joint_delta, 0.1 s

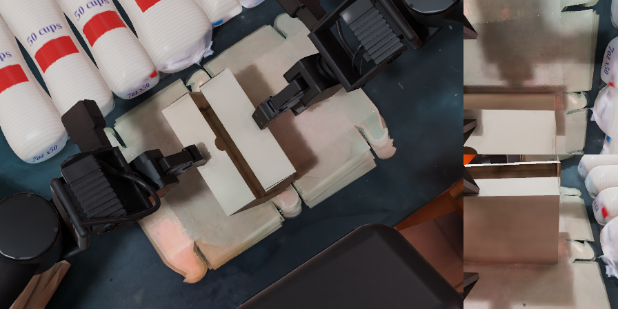R joints -58 -66 80 -104 -142 47 -24, 351 -145 118, 0 65 -76, 1 -76 -65, 81. L joints -66 48 -92 -110 150 25 46, 353 25 109, 1 -51 -86, 0 -86 51, 83. Camera 165 50 1074, 17 -11 -98, -53 -85 0

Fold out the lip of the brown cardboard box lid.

R500499501500500499496498 L497513496499496509515497
